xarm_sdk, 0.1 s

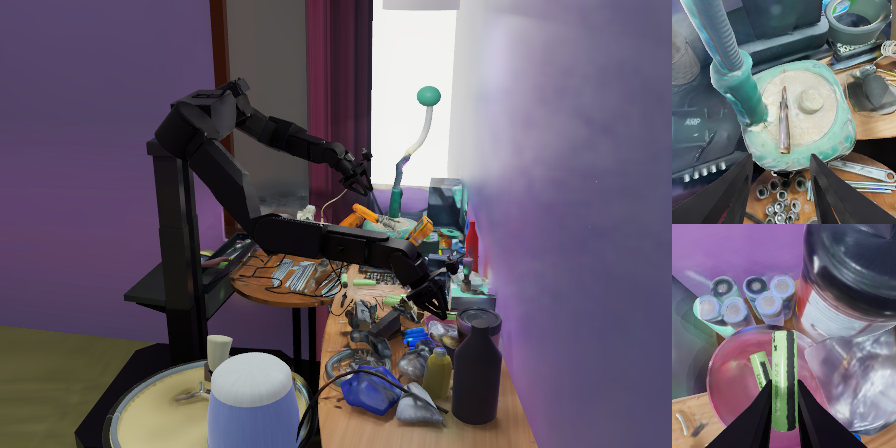R 674 -420 78, 61 -19 -77, -29 -96 0, 18. L 447 303 153, 68 -14 -71, -31 -94 -11, 44. Camera 570 -1825 810, -10 93 -34, 99 11 0
right.set_servo_cartesian([674.2, -419.8, 78.4, 179.8, -39.4, -16.9])
right.set_gripper_position(149)
left.set_servo_cartesian([447.1, 303.1, 153.5, -171.3, -43.7, -24.3])
left.set_gripper_position(373)

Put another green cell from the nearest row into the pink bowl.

right.set_servo_cartesian([675.4, -416.0, 68.7, 179.7, -38.8, -16.7])
right.set_gripper_position(0)
left.set_servo_cartesian([447.3, 302.9, 153.6, -171.3, -43.7, -24.3])
left.set_gripper_position(385)
